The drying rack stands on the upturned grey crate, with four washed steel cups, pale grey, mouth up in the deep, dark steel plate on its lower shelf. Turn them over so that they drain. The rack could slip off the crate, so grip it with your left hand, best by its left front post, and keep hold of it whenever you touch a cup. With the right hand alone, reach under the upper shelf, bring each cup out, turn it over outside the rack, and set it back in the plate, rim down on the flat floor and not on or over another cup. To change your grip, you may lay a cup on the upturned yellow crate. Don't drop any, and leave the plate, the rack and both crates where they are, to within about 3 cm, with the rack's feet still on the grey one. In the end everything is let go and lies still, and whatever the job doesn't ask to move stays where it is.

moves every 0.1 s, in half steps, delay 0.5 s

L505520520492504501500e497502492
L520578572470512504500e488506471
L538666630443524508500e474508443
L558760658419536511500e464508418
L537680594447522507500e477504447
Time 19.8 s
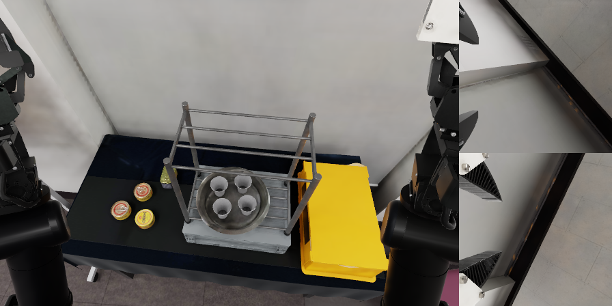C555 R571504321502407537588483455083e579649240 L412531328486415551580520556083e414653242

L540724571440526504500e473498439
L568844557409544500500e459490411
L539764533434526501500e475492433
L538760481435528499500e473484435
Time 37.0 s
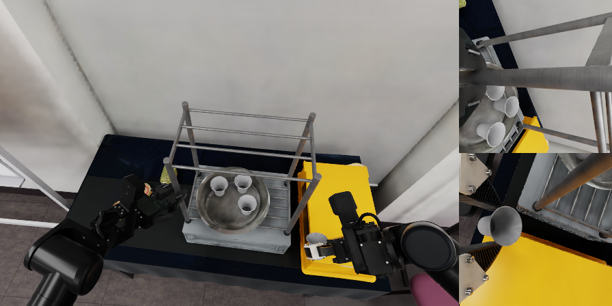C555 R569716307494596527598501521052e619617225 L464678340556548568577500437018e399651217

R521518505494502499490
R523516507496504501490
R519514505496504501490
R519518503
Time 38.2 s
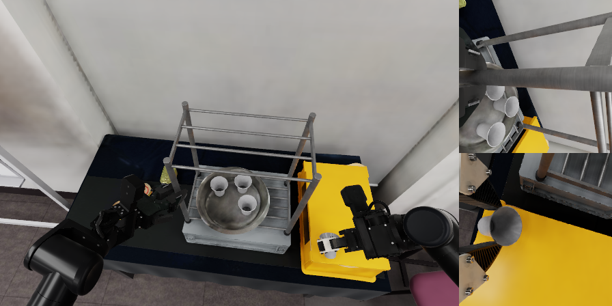C555 R583726310497598517599500515052e615619232 L464678340556548568577500437018e399651217

R495522511
R495524509e492500515
R496516503508500503515e515494478
R499506496521500503516
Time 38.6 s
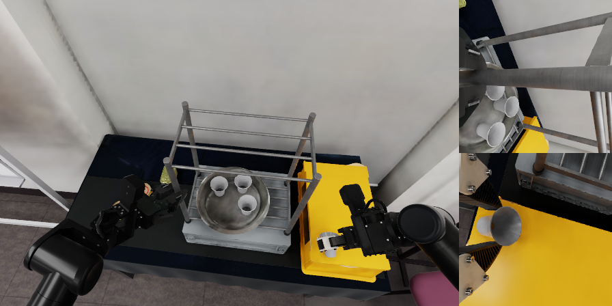C555 R584728313497599517599500515052e614620234 L464678340556548568577500437018e399651217

R506504483527500504514
R503506477531498506508
R502508473533498504500
R500510470531498504500
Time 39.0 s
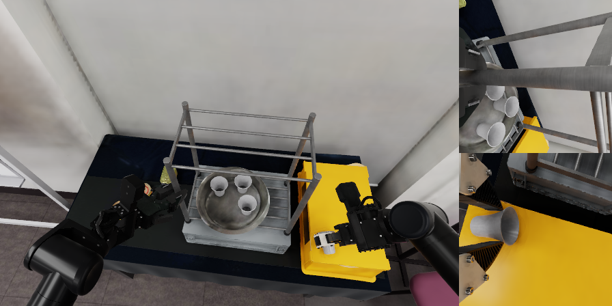C555 R583732316496598519599501515052e613621235 L464678340556548568577500437018e399651217

R495512466529498506500
R499514466529500506500
R499518466523500505500
R498520468517500504500
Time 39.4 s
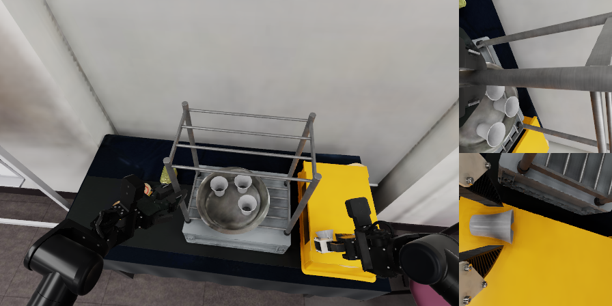C555 R583730319494591541599500514066e620617220 L464678340556548568577500437018e399651217

R499516480508500503460
R504516483500500500460
R505508493500500500460
R504504497500500500460
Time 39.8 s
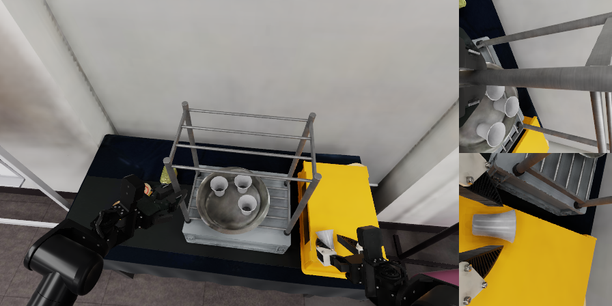C555 R583729317490576564599500515066e624612208 L464678340556548568577500437018e399651217

R502504498500500500461
R502502498500500498461
R502492498500498498461
R498482498
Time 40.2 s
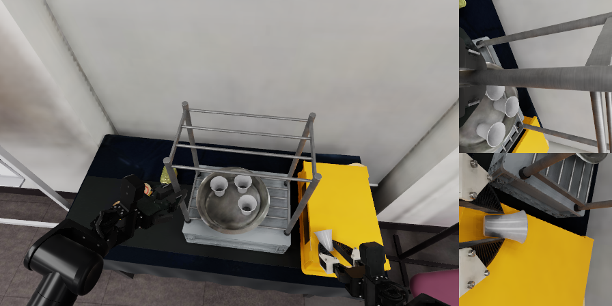C555 R583731314489573567599501515041e624613205 L464678340556548568577500437018e399651217

R492462501506492497490
R487444508511488494490
R480442505517482492490
R474446502521476491490
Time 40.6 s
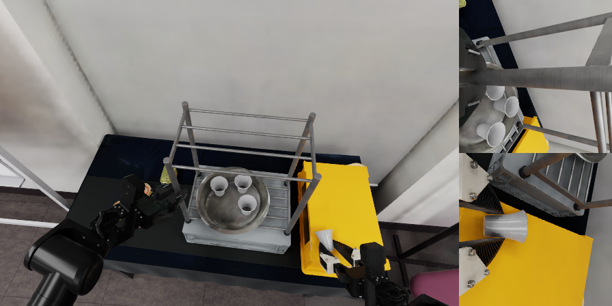C555 R583731314489573567599500515040e624612205 L464678340556548568577500437018e399651217

R477464495517480492490
R485476494513484492490
R490486497508492497490
R496496499
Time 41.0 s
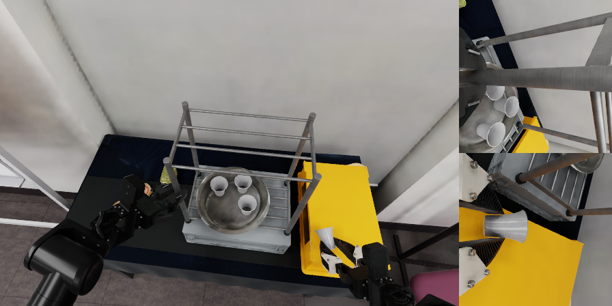C555 R582723315487570570597496522040e626608204 L464678340556548568577500437018e399651217

hold
hold
hold
hold
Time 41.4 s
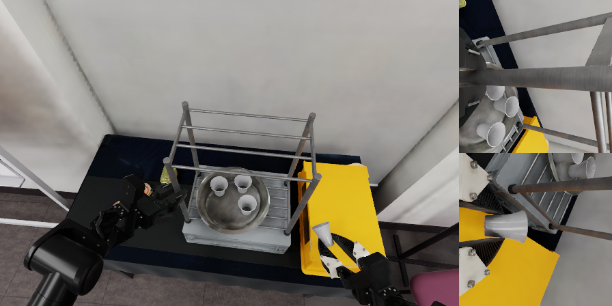C555 R578716315481562576593487534040e626604202 L464678340556548568577500437018e399651217

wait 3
R500500500505482479490
R500500500510466458490
R502498502515450435490
R503496504519436421490
R501496504519434417490
R502496502519436417490
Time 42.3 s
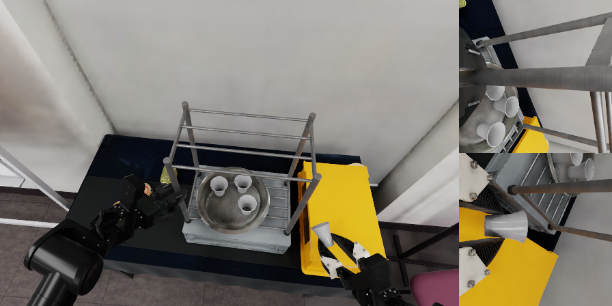C555 R577716315481562576590480539040e627604202 L464678340556548568577500437018e399651217

R498496500519434419490
R498500500519434419490
R502502498518440425490
R502502498516446429490
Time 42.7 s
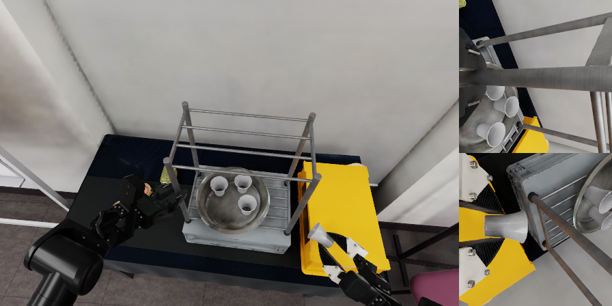C555 R577716315481562576550440562040e627603203 L464678340556548568577500437018e399651217

R493494493510466454490
R476482487505482479490
R449460485507482479490
R437450480509478475490
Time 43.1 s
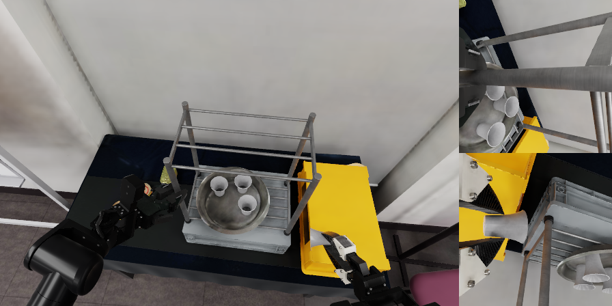C555 R577715315481562576474422557040e627604203 L464678340556548568577500437018e399651217

R419442481509474477490
R419442485509474475490
R415436496507476477490
R411434502507478479490
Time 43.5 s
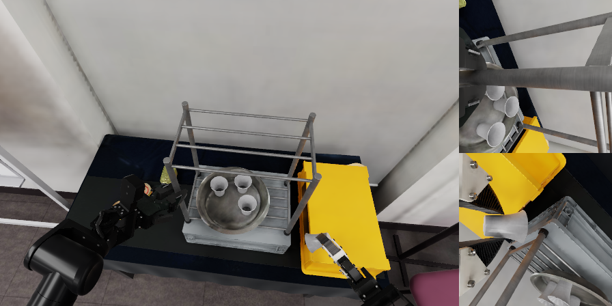C555 R573712313482562576438432540040e627603202 L464678340556548568577500437018e399651217

R413432514510480484490
R420438517509484489490
R444454516507490491490
R460466516505492495490
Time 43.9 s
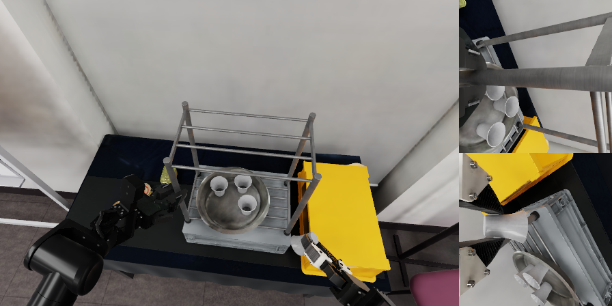C555 R557702309480561576420445523040e627603202 L464678340556548568577500437018e399651217

R481482509
R483484510504498497490
R477486509503496495490
R469482510503494495490
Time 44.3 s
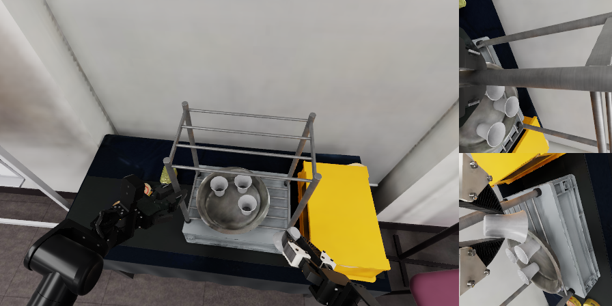C555 R542691310477561576411455510040e626606205 L464678340556548568577500437018e399651217

R473480512505496495490
R474482514505496495490
R471486510503496495490
R472484514505496493490
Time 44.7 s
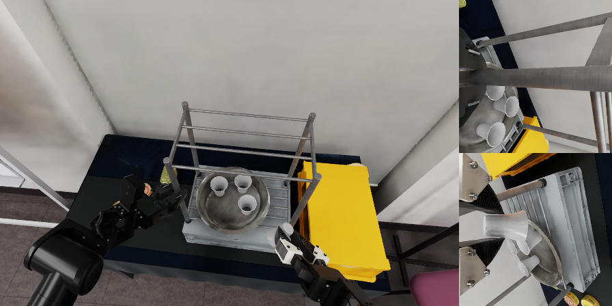C555 R537688312477560576410457506040e625609207 L464678340556548568577500437018e399651217

R472484514505496493490
R472488514505498495490
R474490514505498495490
R473496512503496494490
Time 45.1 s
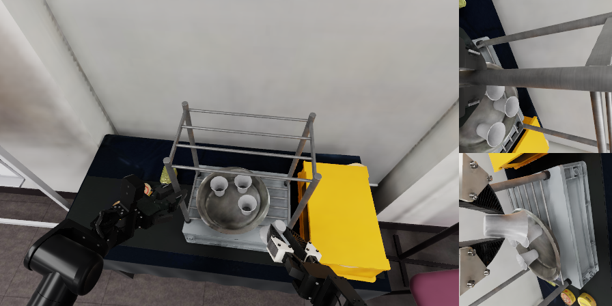C555 R532686313476560577408461502040e624613210 L464678340556548568577500437018e399651217

R476496513503498494490
R474496516505498493490
R472500516505498493490
R474502516503498492490
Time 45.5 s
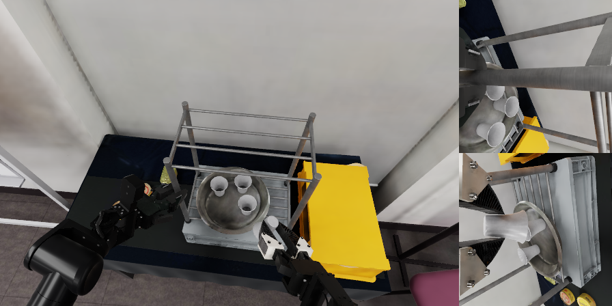C555 R527684315477558578406466498040e621619213 L464678340556548568577500437018e399651217

R476502515503498492490
R476502517505500493490
R476506515505500493490e472534516
R476510513505500493490
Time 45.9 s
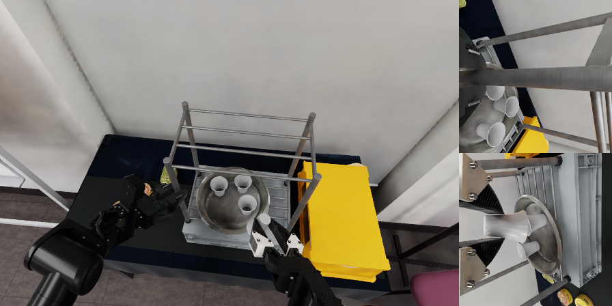C555 R522684318479557579404471496040e617624218 L464678340556548568577500437018e399651217

R478510515503500494490
R478512513503500492490
R478508517505500491490
R476510515503500494490
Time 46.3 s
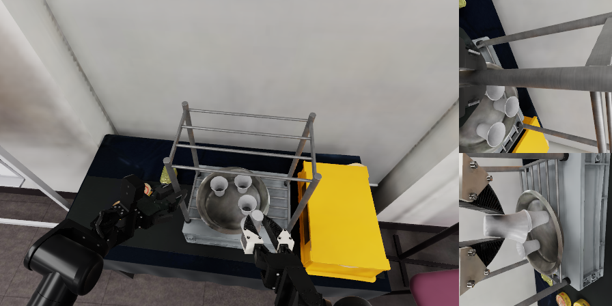C555 R517685320482556581403477494040e612630223 L464678340556548568577500437018e399651217

R478510515503502494490
R478508517503502492490
R476510515503502492490
R478508519503504494490
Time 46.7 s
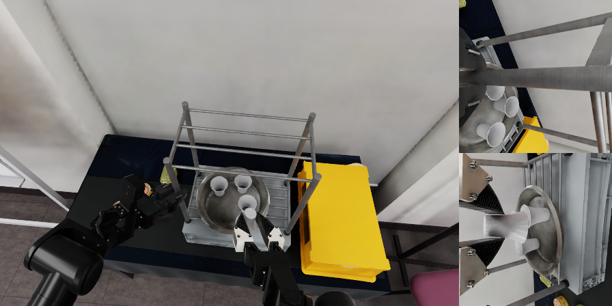C555 R513687323485555582402483493040e606636226 L464678340556548568577500437018e399651217

R478512515501504494490
R476510517503504494490
R478508517503504494490
R480510515501504496490
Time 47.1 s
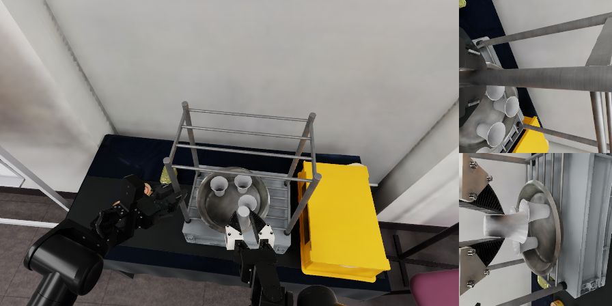C555 R508690326489554583401489494040e600641230 L464678340556548568577500437018e399651217

R480510517501504496490
R480510517501508496490
R480510517501508496490
R478512515502508498490
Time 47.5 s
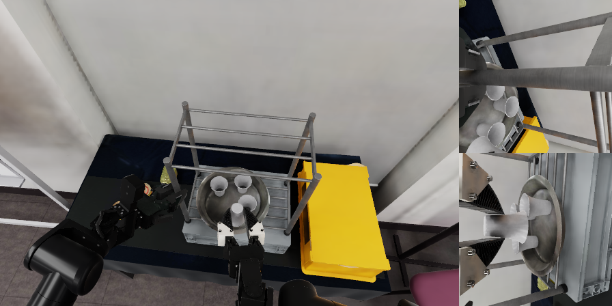C555 R504692329493553585400494496040e592645234 L464678340556548568577500437018e399651217

R482514517502510498490
R482518515500510498490
R484522514500508498490
R488522516500508498490
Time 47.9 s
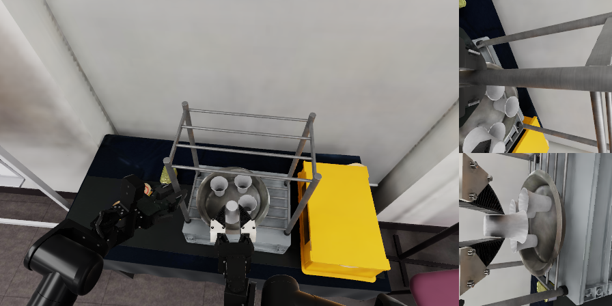C555 R500694332499552585400497500040e584648237 L464678340556548568577500437018e399651217

R490522514500506498490
R491522511
R495526511500504500490
R499528510
